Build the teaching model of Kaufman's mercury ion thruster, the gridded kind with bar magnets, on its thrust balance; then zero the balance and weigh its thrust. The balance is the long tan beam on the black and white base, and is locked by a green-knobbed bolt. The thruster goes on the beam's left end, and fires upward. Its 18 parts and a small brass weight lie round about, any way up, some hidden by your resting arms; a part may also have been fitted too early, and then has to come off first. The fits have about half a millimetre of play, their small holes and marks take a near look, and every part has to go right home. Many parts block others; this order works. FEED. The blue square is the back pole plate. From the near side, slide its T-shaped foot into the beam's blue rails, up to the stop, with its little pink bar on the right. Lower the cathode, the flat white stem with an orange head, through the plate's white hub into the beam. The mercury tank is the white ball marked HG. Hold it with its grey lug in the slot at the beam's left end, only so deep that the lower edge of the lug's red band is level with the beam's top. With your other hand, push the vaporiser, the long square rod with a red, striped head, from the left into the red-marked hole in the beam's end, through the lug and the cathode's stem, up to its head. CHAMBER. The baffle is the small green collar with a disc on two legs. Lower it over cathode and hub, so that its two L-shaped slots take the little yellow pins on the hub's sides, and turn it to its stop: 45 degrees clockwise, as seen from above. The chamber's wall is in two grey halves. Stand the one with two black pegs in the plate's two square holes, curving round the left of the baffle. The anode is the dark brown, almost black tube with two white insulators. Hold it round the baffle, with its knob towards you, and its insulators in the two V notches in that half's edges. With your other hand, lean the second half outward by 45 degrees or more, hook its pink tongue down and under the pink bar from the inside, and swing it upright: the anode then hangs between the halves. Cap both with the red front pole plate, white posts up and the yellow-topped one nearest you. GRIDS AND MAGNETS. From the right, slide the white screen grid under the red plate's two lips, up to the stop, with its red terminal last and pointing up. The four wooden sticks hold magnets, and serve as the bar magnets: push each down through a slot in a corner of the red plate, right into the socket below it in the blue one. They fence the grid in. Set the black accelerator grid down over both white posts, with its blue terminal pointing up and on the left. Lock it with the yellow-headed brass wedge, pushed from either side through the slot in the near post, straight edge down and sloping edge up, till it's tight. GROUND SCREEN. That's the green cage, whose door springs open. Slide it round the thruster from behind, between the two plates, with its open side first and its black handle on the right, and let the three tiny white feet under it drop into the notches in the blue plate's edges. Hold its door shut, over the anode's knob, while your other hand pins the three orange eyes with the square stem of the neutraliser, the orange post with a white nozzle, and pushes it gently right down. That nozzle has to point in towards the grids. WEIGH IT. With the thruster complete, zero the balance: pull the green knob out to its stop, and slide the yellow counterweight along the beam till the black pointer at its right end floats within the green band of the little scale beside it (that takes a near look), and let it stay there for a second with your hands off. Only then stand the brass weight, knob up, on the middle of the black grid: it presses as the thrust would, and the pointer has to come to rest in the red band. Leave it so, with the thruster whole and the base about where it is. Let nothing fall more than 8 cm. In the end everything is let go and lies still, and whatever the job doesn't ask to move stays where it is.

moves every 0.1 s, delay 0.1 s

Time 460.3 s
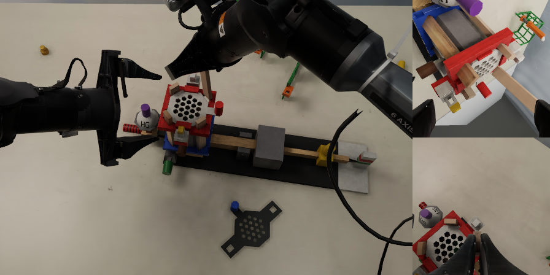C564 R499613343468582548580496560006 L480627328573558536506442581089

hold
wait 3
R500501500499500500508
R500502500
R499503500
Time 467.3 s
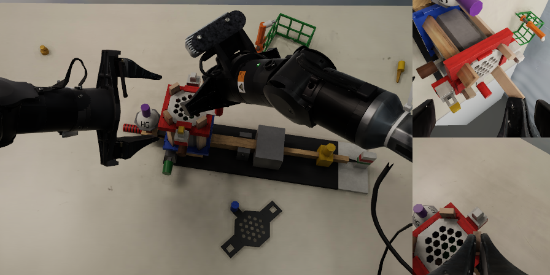C564 R501626340458570557580498560006 L480627328573558536506442581089

R500522502498500500495
R500515502
R501510502
R501508502
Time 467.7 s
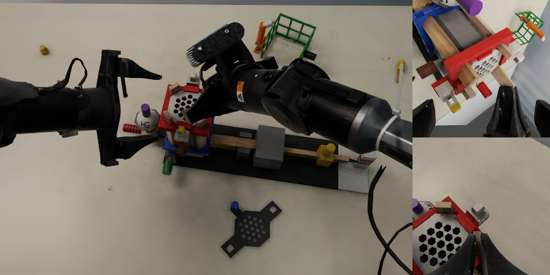C564 R501630340458570557579498561006 L480627328573558536506442581089

R501508501
R501507501
R501507501
R501506501
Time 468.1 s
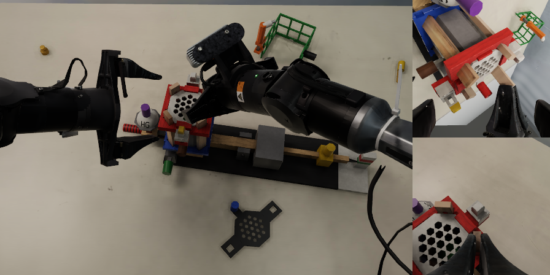C564 R501631340458570557579499561006 L480627328573558536506442581089

R501504501
R501503501
hold
hold
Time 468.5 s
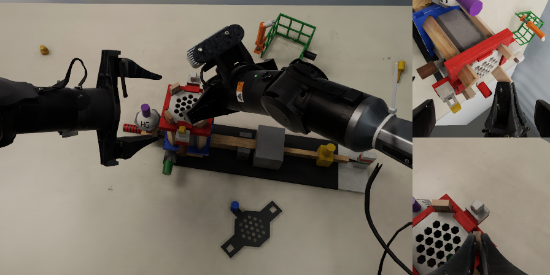C564 R501632341458571556580499560006 L480627328573558536506442581089

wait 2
R499501499501500499495
R498503498
R498505498501499499495
R498506498
R498505499
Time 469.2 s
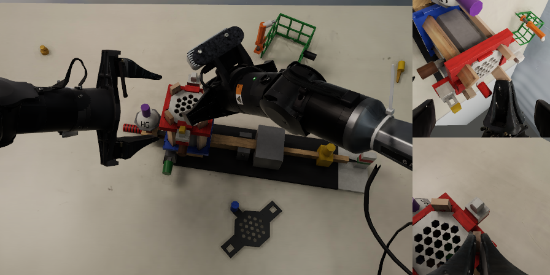C564 R501633340459571557580499560006 L480627328573558536506442581089

R498504499
R498504499
R499503499
R499503499
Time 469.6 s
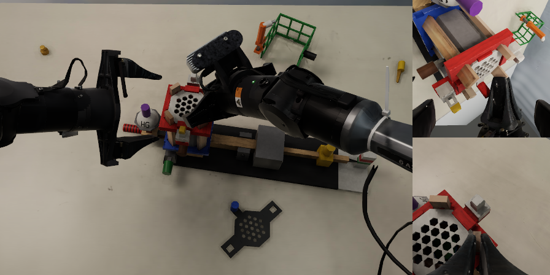C564 R501634340458571557580498560006 L480627328573558536506442581089

R499503499
R499504499
R499504499
R499504499
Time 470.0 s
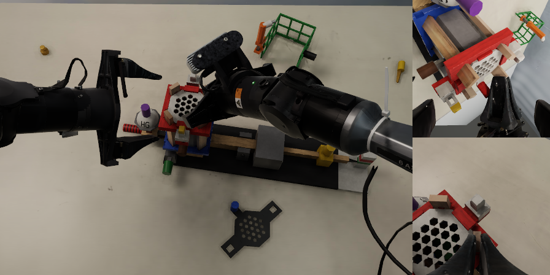C564 R501635341458571557580499560006 L480627328573558536506442581089

R499504499
R499504499
R499504499
R499504498
R499503499
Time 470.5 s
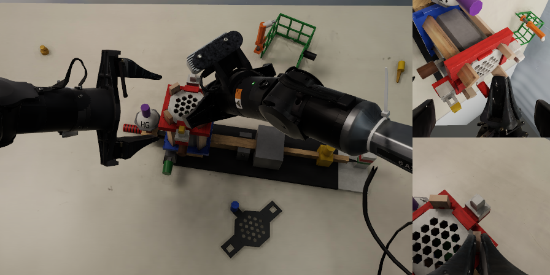C564 R501635340458571557580499560006 L480627328573558536506442581089

R500503499
R500503499
R500503499
R500503499
R500503499
R500503499
R500502499
R500502499
R500503499
R500502499
R500502499
hold
R500501500
R501500500501501500495
hold
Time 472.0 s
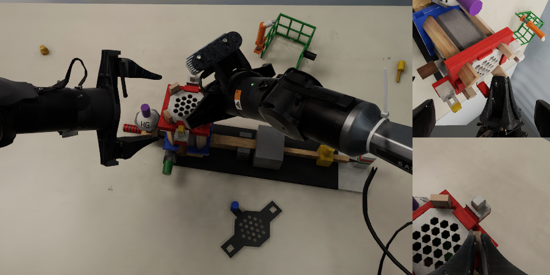C564 R501635340458570557579498561006 L480627328573558536506442581089

R501500499502500500495
hold
hold
R501500499501500499495
